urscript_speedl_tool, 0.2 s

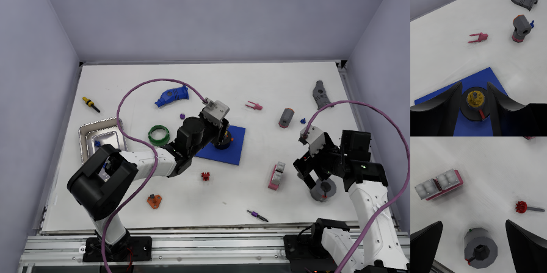R 325 837 378, -37 74 56, 73 -14 67, 86. L 63 821 522, 62 19 76, 78 0 -63, 34. Camera 969, 0 87 50, 100 -1 0

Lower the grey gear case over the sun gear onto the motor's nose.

speedl(in_tool([-0.073, 0.005, -0.014, 0.21, -0.64, -0.33]), a=5) # right
rq_move(0) # right
speedl(in_tool([0.000, 0.000, 0.000, 0.00, 0.00, 0.00]), a=5) # left
rq_move(152) # left
